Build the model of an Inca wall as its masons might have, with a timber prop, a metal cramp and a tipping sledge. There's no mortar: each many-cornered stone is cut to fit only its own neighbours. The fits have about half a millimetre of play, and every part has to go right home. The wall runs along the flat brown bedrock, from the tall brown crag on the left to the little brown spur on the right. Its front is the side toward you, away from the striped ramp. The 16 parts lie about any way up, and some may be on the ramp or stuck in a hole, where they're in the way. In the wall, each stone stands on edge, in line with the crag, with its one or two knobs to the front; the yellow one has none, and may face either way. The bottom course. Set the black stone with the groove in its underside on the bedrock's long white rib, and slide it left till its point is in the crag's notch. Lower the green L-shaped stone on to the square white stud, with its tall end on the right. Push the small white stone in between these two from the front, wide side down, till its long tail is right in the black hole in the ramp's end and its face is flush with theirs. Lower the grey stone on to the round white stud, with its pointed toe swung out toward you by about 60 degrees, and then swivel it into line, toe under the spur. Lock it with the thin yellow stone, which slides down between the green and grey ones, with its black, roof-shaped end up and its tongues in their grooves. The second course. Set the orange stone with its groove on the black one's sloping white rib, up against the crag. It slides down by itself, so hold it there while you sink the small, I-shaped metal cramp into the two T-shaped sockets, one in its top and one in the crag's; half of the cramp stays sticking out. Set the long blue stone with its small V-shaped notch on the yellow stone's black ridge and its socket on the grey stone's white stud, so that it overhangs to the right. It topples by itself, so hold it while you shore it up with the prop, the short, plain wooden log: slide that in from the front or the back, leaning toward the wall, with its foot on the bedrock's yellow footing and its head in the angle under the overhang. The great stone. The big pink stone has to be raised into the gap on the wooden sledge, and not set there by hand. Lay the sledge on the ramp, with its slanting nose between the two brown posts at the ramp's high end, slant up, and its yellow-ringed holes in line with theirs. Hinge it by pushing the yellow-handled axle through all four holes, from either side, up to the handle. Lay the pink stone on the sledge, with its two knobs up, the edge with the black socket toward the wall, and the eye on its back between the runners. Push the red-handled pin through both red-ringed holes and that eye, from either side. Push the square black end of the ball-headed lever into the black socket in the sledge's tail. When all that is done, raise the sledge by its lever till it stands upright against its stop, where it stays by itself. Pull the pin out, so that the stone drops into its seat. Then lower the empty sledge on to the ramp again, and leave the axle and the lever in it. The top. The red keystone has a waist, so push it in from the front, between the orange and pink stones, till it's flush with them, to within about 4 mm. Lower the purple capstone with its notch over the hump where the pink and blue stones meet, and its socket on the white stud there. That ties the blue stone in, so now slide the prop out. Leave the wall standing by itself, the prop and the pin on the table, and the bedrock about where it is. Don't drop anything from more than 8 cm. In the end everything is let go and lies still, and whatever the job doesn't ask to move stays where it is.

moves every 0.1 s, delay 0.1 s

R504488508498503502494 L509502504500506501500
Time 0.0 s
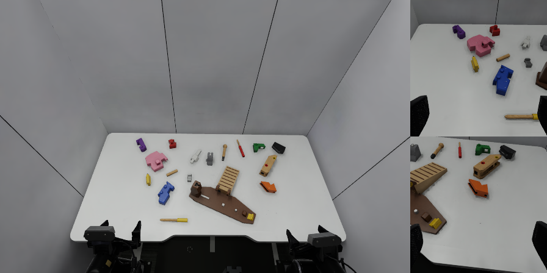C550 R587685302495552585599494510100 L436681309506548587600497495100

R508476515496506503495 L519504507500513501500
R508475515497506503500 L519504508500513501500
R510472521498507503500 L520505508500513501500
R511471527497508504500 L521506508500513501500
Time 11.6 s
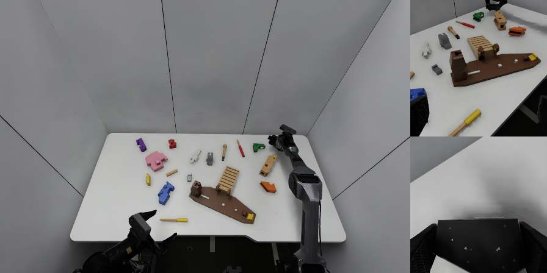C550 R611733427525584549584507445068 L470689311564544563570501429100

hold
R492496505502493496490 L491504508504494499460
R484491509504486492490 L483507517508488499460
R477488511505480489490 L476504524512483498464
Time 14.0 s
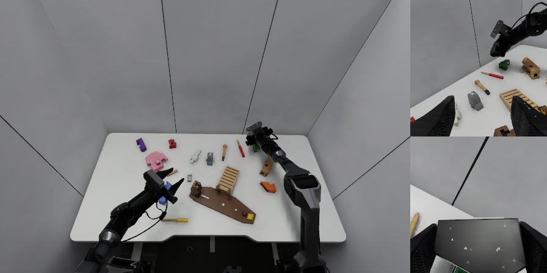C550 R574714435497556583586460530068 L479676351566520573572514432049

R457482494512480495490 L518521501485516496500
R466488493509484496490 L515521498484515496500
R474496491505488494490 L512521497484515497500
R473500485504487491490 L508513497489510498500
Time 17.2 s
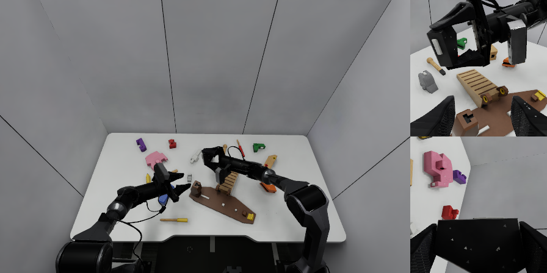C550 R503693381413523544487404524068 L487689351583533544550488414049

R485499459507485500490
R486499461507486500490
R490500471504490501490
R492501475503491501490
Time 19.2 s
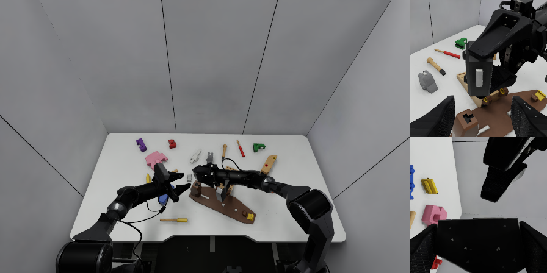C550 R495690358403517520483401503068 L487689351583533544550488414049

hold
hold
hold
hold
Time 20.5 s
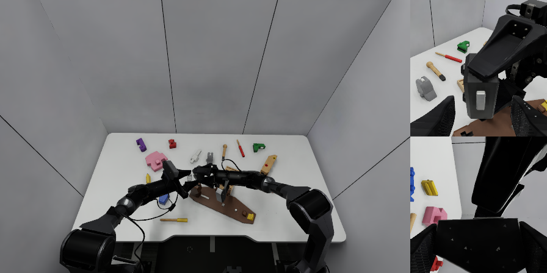C550 R495690358403516519484401503068 L495690356582533547553488416049

L507503506
L507503507
L507503507
L506503506
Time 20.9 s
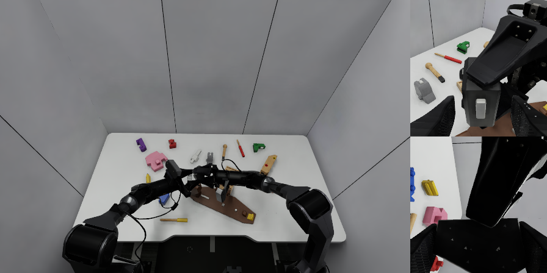C550 R495690358403517519484401504068 L497691357582533547553488416049

L504502504
L501502502
hold
hold
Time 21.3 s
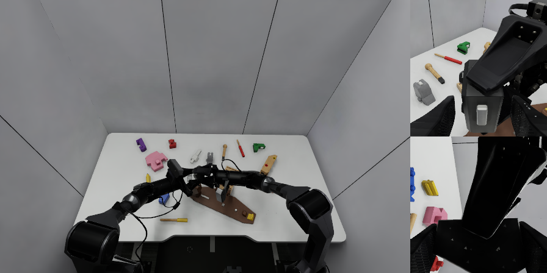C550 R495690358403517519484401504068 L498692358582533547553488416049

hold
hold
hold
hold
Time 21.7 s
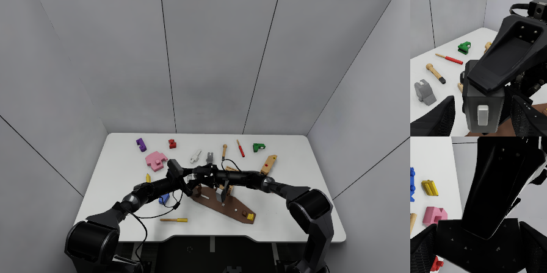C550 R495690358403517519484401504068 L498692358581533548554489416049

hold
L500500500500500500460
L500500500500500500460
L500500500500500500467
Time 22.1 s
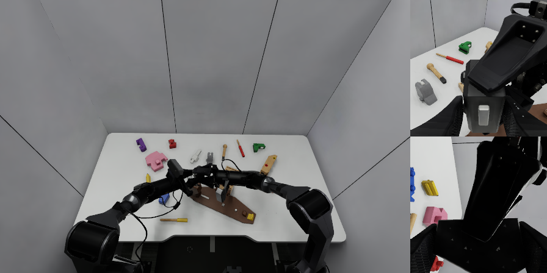C550 R495690358403517519484401504068 L498692358581533548554489416032

L500500500500500500471
L500500500500500500471
L500500500500500500471
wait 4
R500500499501500500524
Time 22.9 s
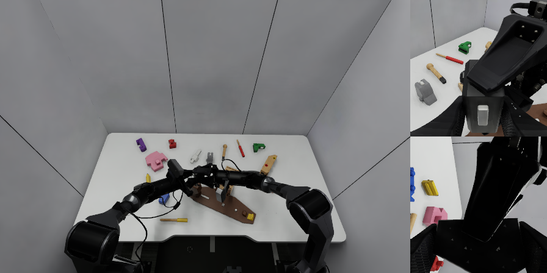C550 R495690358403517519484401504068 L498692358581533548554489416030

R500500500501500500524
R500500500501500500519
hold
hold
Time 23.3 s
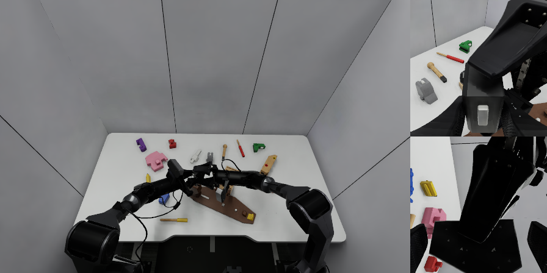C550 R495690358403516519485401504091 L498692359581534548554489417030

hold
hold
R514499498
R527497496
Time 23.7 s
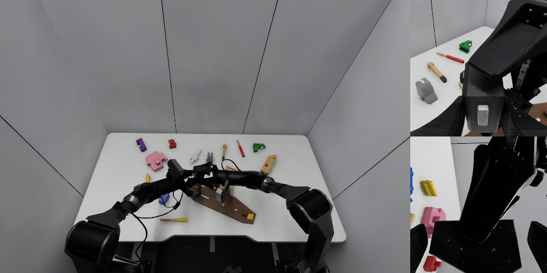C550 R495690358403516519484401503091 L498692359581534548554489417030

R538492496499503500500 L500495512499494499490
R542487498499505500500 L498492524497489498490
R535487498498505500500 L497491528496488498490
R528481503497511501500 L495488535494484497490
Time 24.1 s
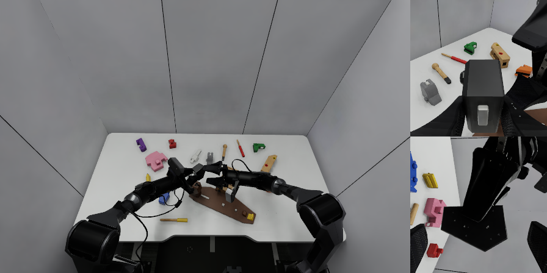C550 R506686357404515523485401503091 L498691362578534552559488420030

R523475507496516502500 L495486539492481495490
R516482507496514501500 L496489530494485496490
R519482510494517502500 L495488529493484495490
R522480510492519503500 L495487531492482494490
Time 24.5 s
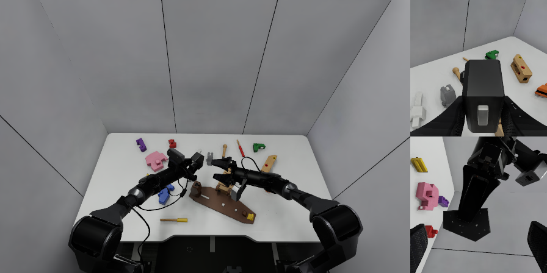C550 R512678359407513536488401506091 L497688373569535563571481432030

R528476509491522505500 L495485534490479492490
R530475507490523507500 L494484533489478490490
R532479503489523508500 L494487528488478490490
R534482500488522508500 L495489525488479490490
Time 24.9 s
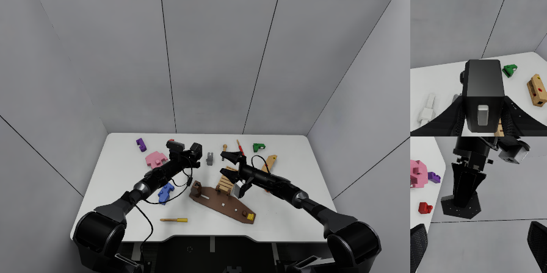C550 R521669361417511555497401515091 L496684383557537573582469451030

R535485497487521509500 L501488520488482488490
R536488495486520510500 L506486517489485485490
R537492492485519511500 L501494512489486489490
R537495489485518512500 L493503509488485495490
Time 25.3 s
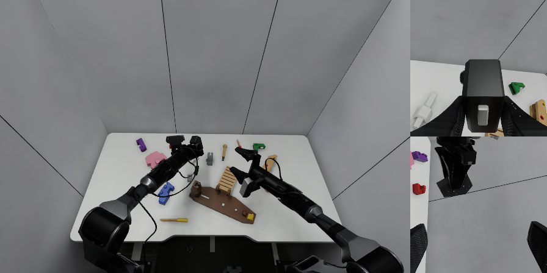C550 R532662359431510572512404525091 L496681389547541578585454473030

R536499486484517513500 L493505506489487497490
R535502485484516513500 L497502505491489495490
R534506483483515514500 L502501503490488493490
R534509481483514514500 L504501503488487492490
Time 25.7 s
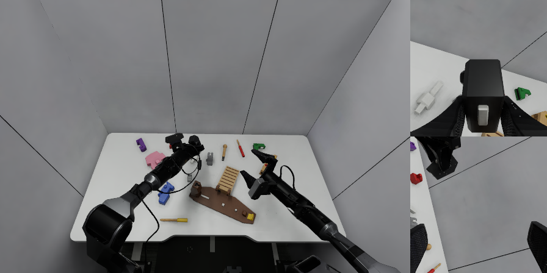C550 R544659354444511582532412534091 L495684390538549578584446492030

R531512478483513515500 L504505500485485492490
R528512476484511516500 L505508497484485491490
R525520479483511512500 L506511493482484491490
R523528483482510507500 L507512491482485491490
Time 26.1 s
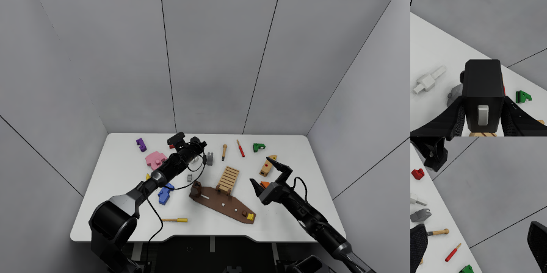C550 R553661347454516587552425541091 L497686389531559575579440515030

R517522485486507507500 L508514487481485492490
R511512486491504509500 L510516484481486493490
R511511480489504512500 L511517480480486494490
R514517475486505514500 L511518478480487495490
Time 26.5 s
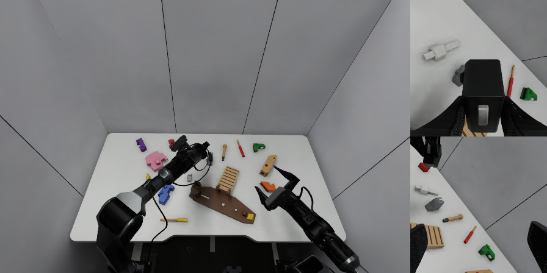C550 R558666341458523588562436546091 L501692384525572565569440540030

R515526470482506515500 L511519475479487496490
R514531468480505515500 L511519473479487497490
R511532467479504515500 L512518469479488498490
R509534467479503515500 L512518467478488498490
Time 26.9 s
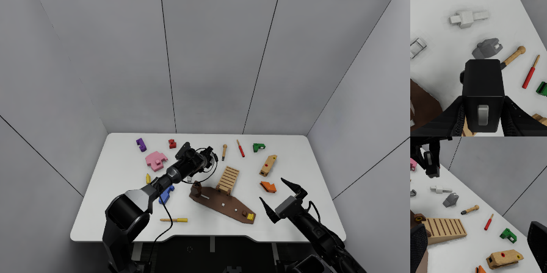C550 R563671331458529586575457551091 L505699376520585549560450563030

R505535465479501515500 L512517464478488500490
R503535464479500515500 L513516463478489501490
R501526475485500510500 L508510474485492501490
R500526475485499509500 L507512474485493502490
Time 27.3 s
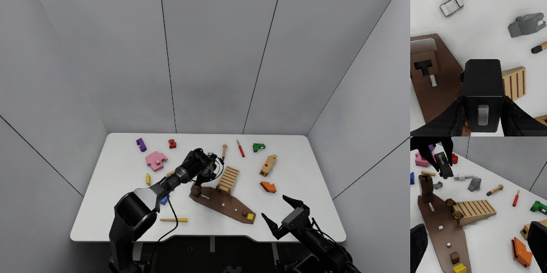C550 R564681320453538580581482556091 L510705364516594529551467579030

R498527472484498510500 L508515471483492503490
R498523477487498508500 L506512476486494503490
R499516487492499504500 L504520479486495505490
R501509495496500501500 L503528483487496507490
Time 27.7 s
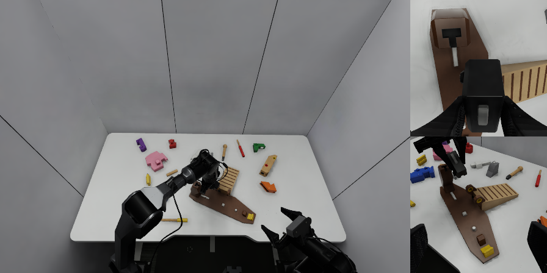C550 R563687312447543573580499559091 L513710356512598515546481587030

R501506498 L502530485488496507490
R502505499 L499531489490497507490
R502505500 L496528494493498506490
R502505500 L495524498495499505490
